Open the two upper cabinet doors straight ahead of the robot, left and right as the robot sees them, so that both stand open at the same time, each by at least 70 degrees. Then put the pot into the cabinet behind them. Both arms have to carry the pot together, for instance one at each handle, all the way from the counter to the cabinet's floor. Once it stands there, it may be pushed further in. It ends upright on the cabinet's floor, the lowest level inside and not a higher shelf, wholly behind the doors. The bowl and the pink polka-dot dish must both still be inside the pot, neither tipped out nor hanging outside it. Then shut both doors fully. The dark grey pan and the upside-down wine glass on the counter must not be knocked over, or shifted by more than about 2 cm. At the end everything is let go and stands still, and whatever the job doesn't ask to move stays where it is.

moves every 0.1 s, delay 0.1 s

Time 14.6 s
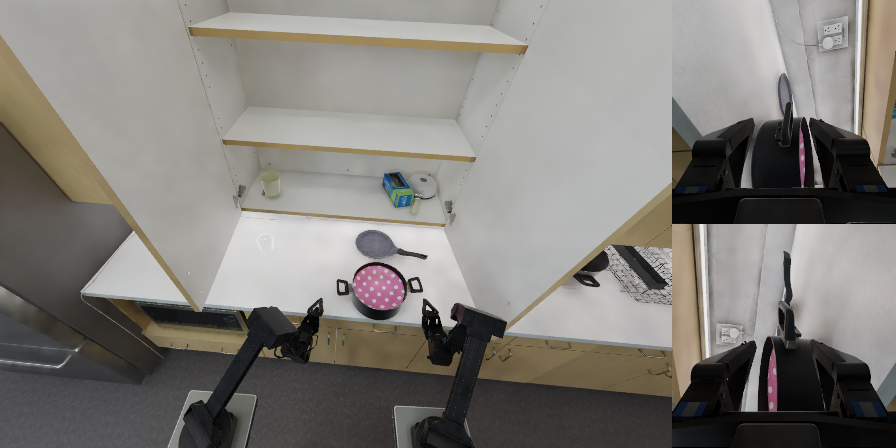C546 R597748378511517598520596481057 L491747376520516597524403511057

R498499516505501500500 L544497509504502498500
R498498512504501500500 L533496507504502499500
R498497507 L519495504
R497495505 L510493502
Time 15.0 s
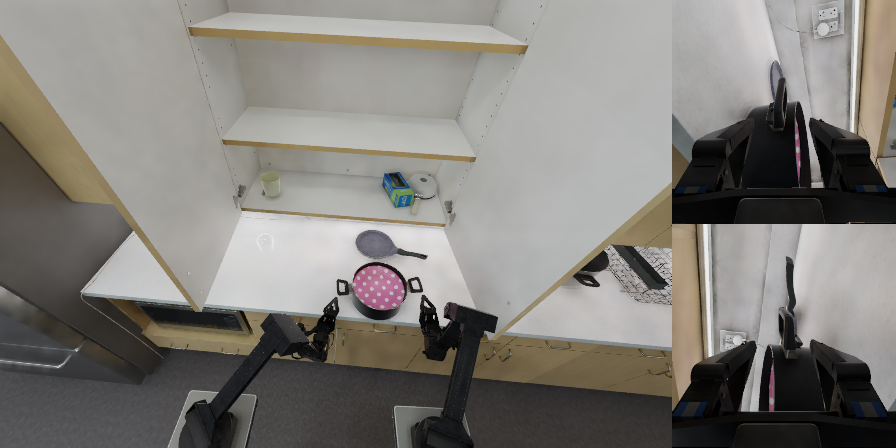C546 R597749382514513598519597485057 L504749378520512597522403508057

R498495503 L505492501
R498495502 L505492501
R498495502 L505492501
R498495502 L505492500
R498495502 L504492500
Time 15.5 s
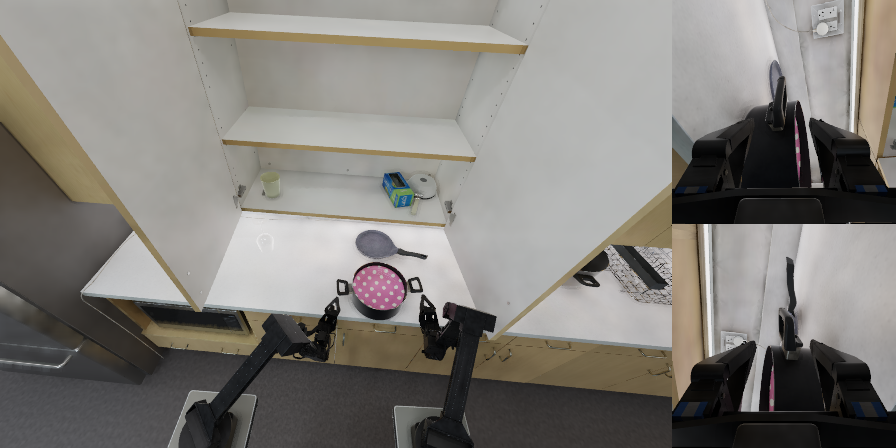C546 R597750383514513598519597485057 L505749379520512597522403507057

R499495502 L503493500
R499495502 L503493501
R499496501 L503493501
R500496501 L502495500
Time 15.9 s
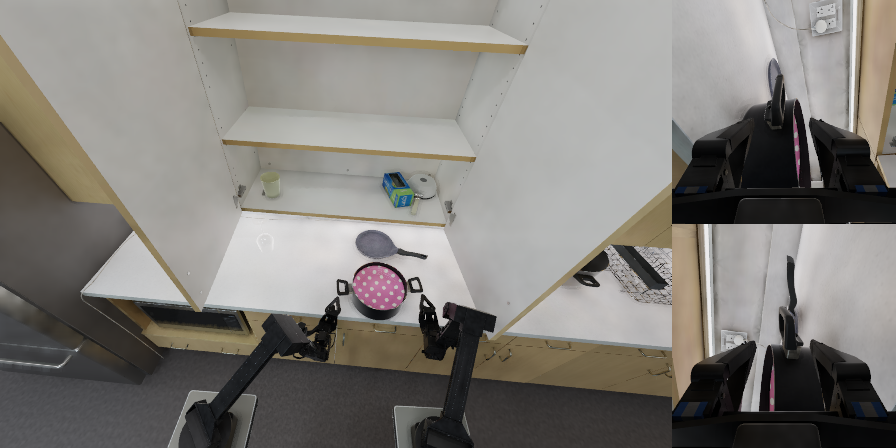C546 R597749383514512598519597485057 L506748379521511597522403506057

R501496501 L501497500
R501497501 L501498500
hold
hold
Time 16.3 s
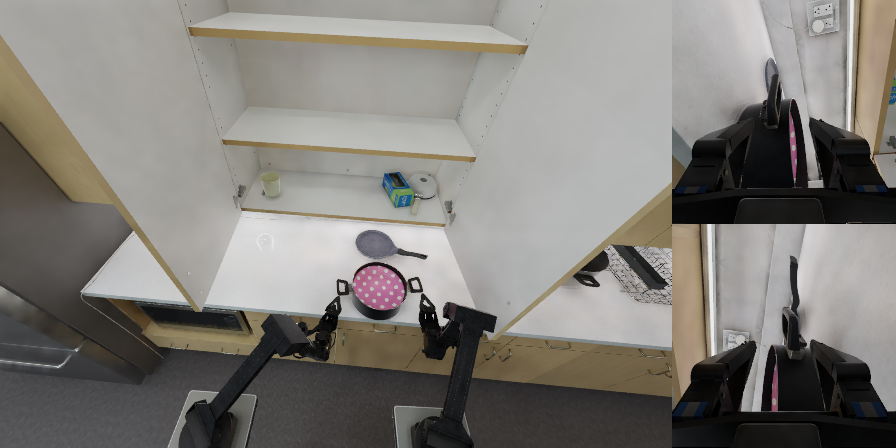C546 R597748383513511598519597486057 L506747379521510597522403506057

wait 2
R500503505 L500502506
R500504511501500500500 L501503511
R501506520503500500500 L503506521501499499500
R499511525503499500500 L502512528502499500500
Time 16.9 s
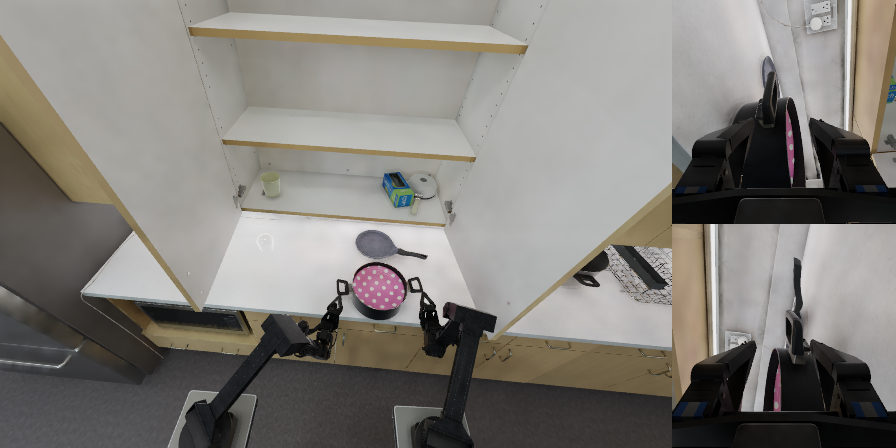C546 R597747386514509599520597488057 L508746381522509597521402504057

R498515528502499500496 L499517533502499500496
R499517528502500500500 L498519534
R499515523 L497517528500499501500
R499514518501500500500 L498515523
